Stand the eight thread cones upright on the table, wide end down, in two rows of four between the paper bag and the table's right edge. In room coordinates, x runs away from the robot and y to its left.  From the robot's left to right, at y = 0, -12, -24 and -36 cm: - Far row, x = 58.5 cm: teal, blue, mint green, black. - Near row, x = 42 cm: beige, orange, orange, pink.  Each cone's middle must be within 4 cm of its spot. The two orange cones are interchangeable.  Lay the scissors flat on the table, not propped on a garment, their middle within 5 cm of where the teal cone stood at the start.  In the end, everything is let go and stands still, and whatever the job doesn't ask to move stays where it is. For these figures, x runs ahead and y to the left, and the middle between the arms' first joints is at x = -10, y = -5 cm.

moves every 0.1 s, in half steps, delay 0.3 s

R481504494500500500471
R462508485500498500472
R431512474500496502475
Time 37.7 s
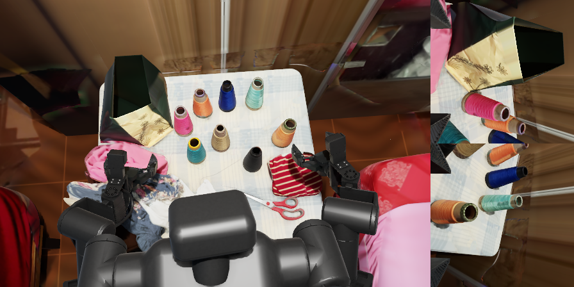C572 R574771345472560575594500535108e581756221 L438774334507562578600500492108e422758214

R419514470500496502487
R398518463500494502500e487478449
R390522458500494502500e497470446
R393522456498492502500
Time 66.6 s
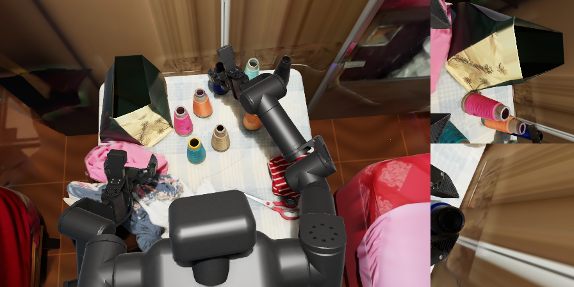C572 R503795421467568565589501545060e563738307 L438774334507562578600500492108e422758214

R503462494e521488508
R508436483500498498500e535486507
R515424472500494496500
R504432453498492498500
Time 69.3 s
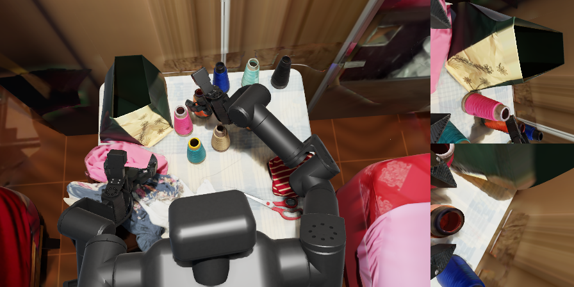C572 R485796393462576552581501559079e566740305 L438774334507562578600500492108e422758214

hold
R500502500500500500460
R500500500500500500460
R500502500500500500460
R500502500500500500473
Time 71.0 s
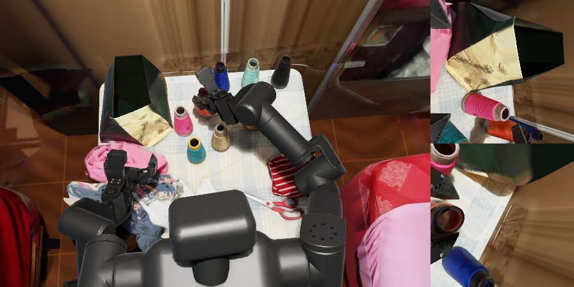C572 R489790391464577553582500557048e570740304 L438774334507562578600500492108e422758214

R525490490500512500490
R552482477500522500490
R569496467498528502490
R577514463498532502490
R559536468498524502490
R538546476498514502490
R521540488500506500490
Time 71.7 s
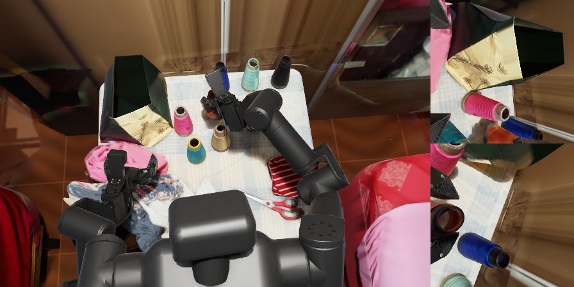C572 R500787387473576559590499543048e573745298 L438774334507562578600500492108e422758214

R509530493
R502516496
R500508498
hold
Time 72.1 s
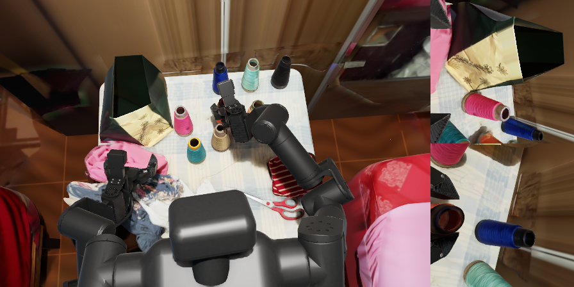C572 R507795384478576560594500534048e577750290 L438774334507562578600500492108e422758214

hold
R500500500500500500532
R500500500500500500532
R500502500500500500528
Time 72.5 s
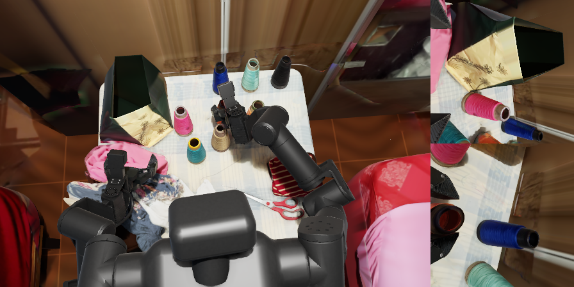C572 R507796383478577560594500534048e577750290 L438774334507562578600500492108e422758214

R500502500500500500512
R500478500
R500456500
R492428505502496502500
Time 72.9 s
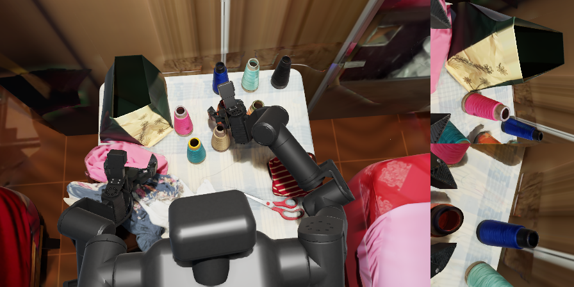C572 R507796383478576560594501534078e577750290 L438774334507562578600500492108e422758214

R488420505504494502500
R463430491506490503500
R437450476509486505500
R405470455509480505500
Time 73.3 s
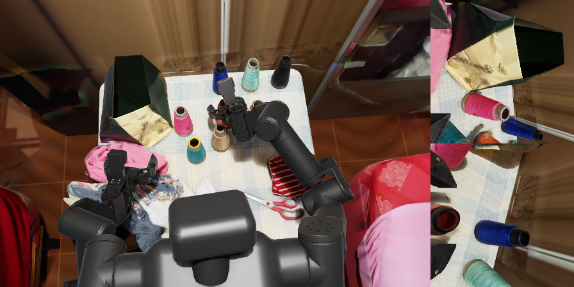C572 R507787383477577560593500536079e576749292 L438774334507562578600500492108e422758214

R388480444509478505500
R386492445507478505500e472504505
R397500454507480505500e476500506
R421506469506484501500
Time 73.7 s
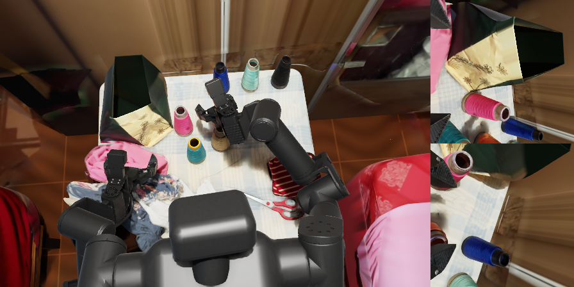C572 R494778378469572562589500545079e572749294 L438774334507562578600500492108e422758214

R433510476504488502500
R463508489502494502500
R487504493
hold
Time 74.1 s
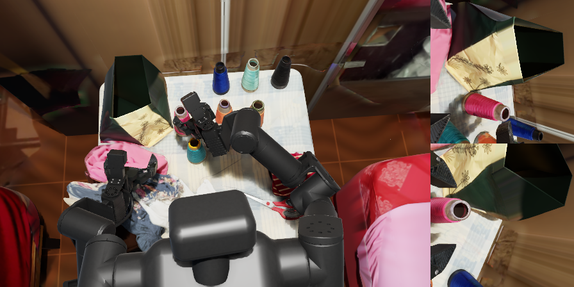C572 R476778370460569560583500556079e568750294 L438774334507562578600500492108e422758214

hold
R493524511
R486548521
R482570526
R479574528
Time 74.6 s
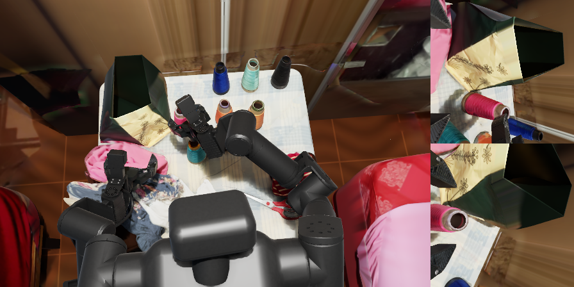C572 R472779369458568560582500557079e566750294 L438774334507562578600500492108e422758214

R482562522
R487548515
R493522509
R496508500e503492508
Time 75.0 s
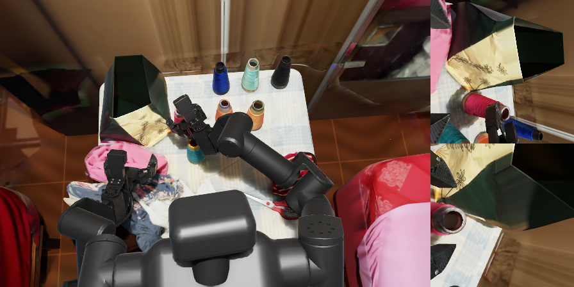C572 R469791375458568560582501557079e564750295 L438774334507562578600500492108e422758214

Re505492508
hold
hold
hold
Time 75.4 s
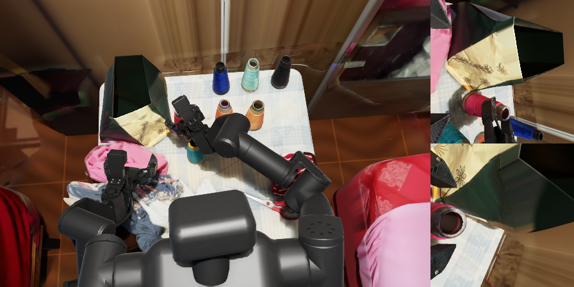C572 R467795376458568560582501557079e563749296 L438774334507562578600500492108e422758214

R500502500500500500460
R500502500500500500460
R500500500500500500460
R500500500500500500473
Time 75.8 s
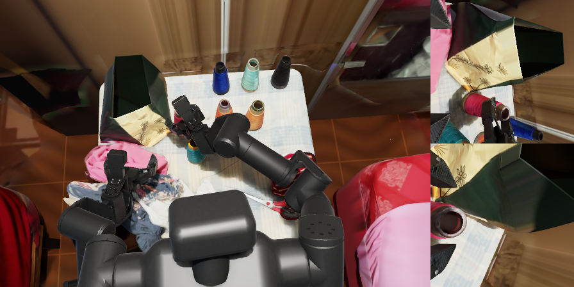C572 R467796376458568560582500557079e563749296 L438774334507562578600500492108e422758214

R500486502500500500478e507488513
R502472504500500500478e508484519
R503452512502500500478
R501444512
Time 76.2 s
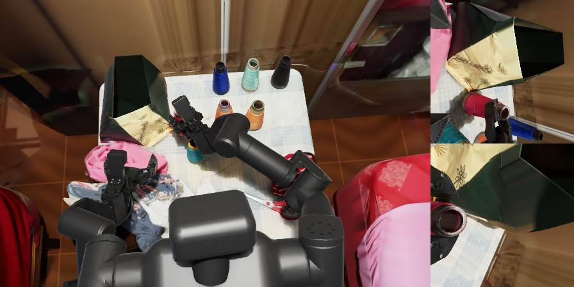C572 R467796376458568560582501557050e564748296 L438774334507562578600500492108e422758214

R499458510
R497478506
R496494498
R496494500
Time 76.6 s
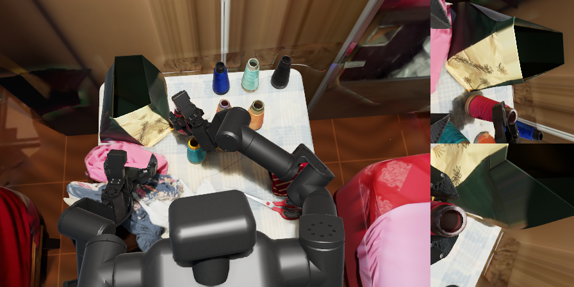C572 R468789377459569560582500557050e565746299 L438774334507562578600500492108e422758214

R496494500
R496494500
R496494500
R498496500
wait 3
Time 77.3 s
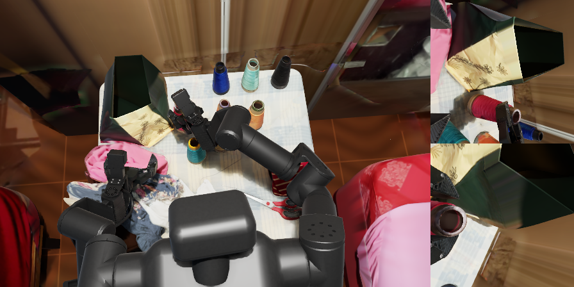C572 R468787378458568560582500557050e564745300 L438774334507562578600500492108e422758214

hold
R505472510500504500490
R512442519500508500490
R520406540502510502490
R531394551502510502490
R550390564502512502490
R563396570502514500490
